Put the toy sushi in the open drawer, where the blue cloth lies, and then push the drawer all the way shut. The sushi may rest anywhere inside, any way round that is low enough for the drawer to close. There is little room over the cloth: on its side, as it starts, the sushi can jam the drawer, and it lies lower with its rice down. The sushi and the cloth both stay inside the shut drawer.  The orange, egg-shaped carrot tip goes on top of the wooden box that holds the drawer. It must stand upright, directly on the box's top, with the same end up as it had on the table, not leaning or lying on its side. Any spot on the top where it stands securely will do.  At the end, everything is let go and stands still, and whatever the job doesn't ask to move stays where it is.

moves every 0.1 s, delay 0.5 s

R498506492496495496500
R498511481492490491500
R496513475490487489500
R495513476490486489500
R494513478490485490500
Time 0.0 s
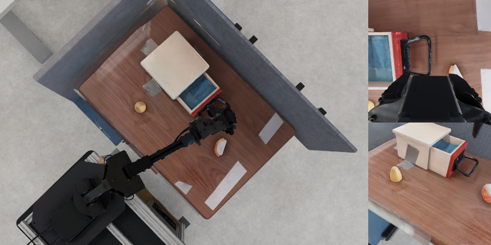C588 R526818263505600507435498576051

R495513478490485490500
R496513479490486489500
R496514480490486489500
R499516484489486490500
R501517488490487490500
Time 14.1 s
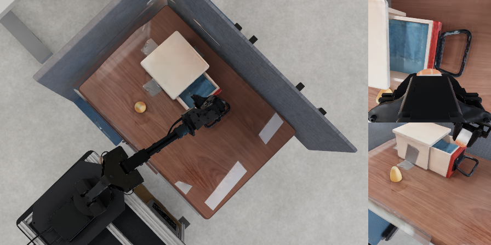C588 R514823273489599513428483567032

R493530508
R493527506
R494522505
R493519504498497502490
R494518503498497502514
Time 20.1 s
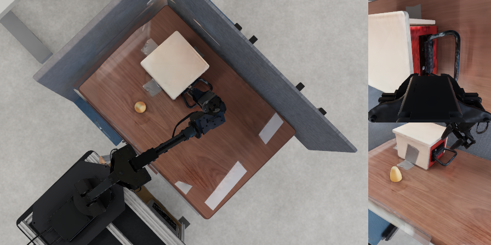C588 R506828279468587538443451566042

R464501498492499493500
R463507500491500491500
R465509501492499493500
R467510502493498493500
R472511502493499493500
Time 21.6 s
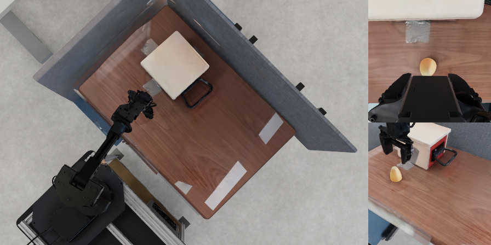C588 R470833274498600506434494575050

R496506500
R497504500
R498503500
R498503499
R498502500
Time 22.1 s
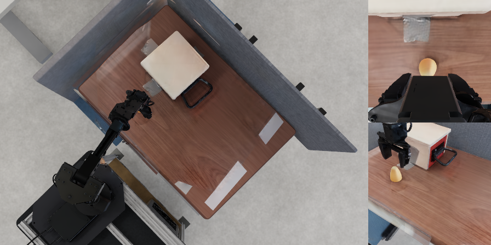C588 R469836274500600503434498575050

hold
hold
hold
hold
R500508500
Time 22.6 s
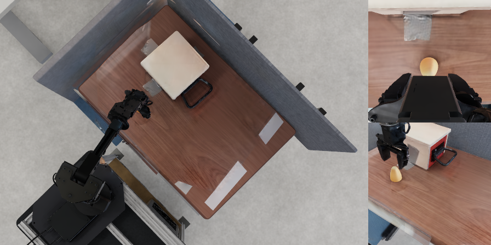C588 R468837274500600502434498575050

R500516501
R499522499
R499524499
R499521499
R499518498
R500510498499501501460
R500503499499501501460
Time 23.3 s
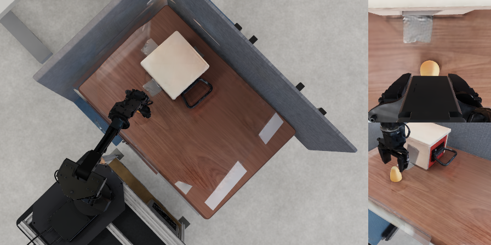C588 R468842274501600503434498575050

R500500500500501500463
R500499500500500500470
R500500499500500500470
R500500500500500500470
R500494500
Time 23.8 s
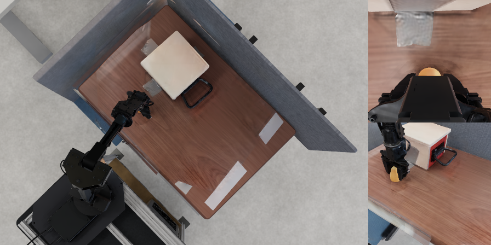C588 R468849274500600502434499575034

R500487500
R502479502
R505472505
R504481504
R504490504
R502496502
R502497501
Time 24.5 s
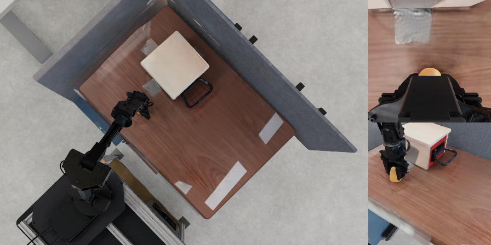C588 R467848273499600500434500575030

R503497501
R502496502
R502497501
R501498501
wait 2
R504487504
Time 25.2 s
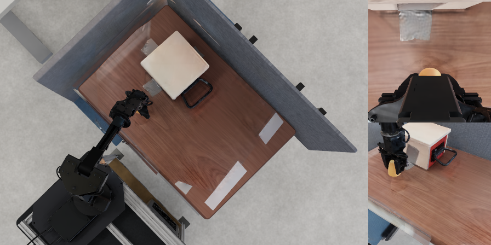C588 R467843274499600500434500575030

R509475507
R515461513
R518454516
R526457521
R530462524
R532480525
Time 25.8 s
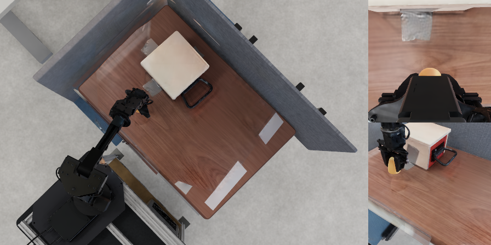C588 R468838275499600499434500575030

R531499524
R529507521
R528512521
R529515522
R523516516
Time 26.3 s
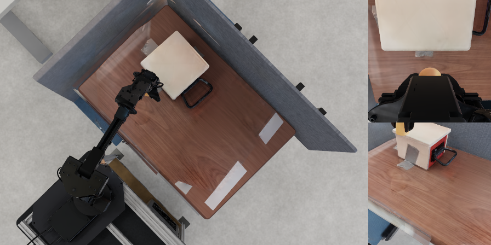C588 R479816287501600503433499574030

R514519508
R507519503
R503518501
R503517500
R502512499
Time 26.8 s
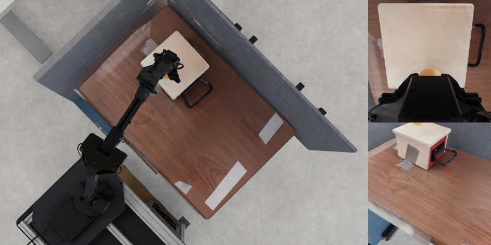C588 R492819298502600502433500574030

R502507498
R501507498499500501514
R501506499499500501514
R501506498499500501512
R501506498
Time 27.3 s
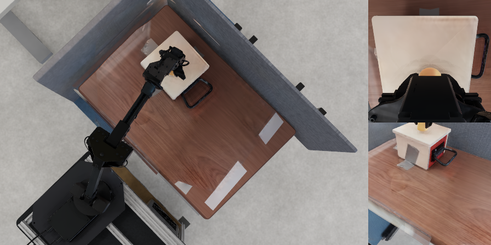C588 R493823299502600502433500574030

R501504499
R501503499
hold
R500490500
R500479500
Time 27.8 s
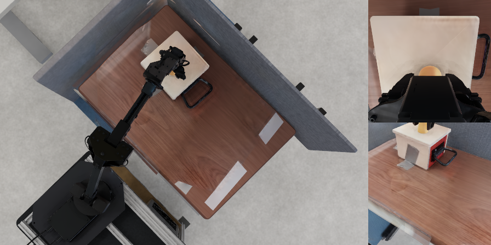C588 R493824299502600502433500574042

R500466500
R500457501
R501471501
R501487502
R500496501
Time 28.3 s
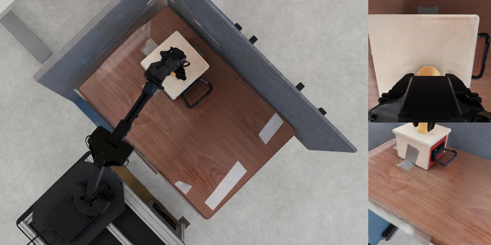C588 R493824298500600499433501574042

R500496500
R500495500
R499496501
R500498501
hold
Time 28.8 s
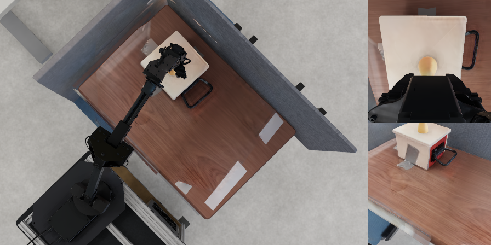C588 R494814298500600499433501574042

hold
hold
hold
hold
hold
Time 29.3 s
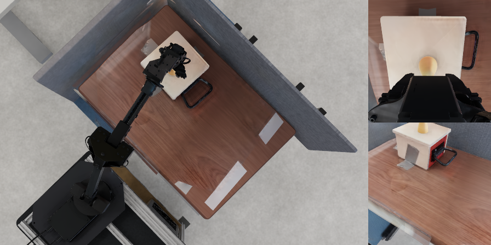C588 R494813299500600500433501574042

hold
hold
hold
hold
hold
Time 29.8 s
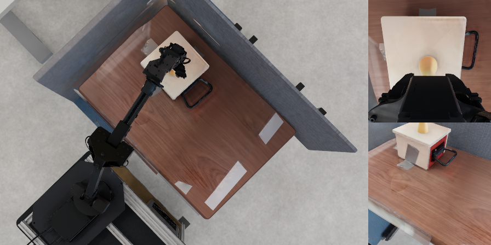C588 R494813299500600500433501574042

hold
hold
hold
hold
hold
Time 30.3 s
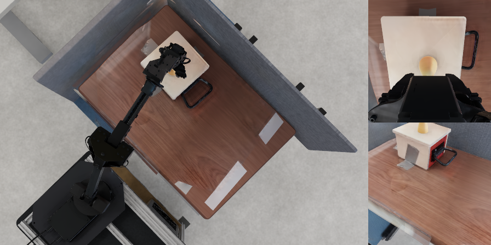C588 R494813299500600500433501574042

done
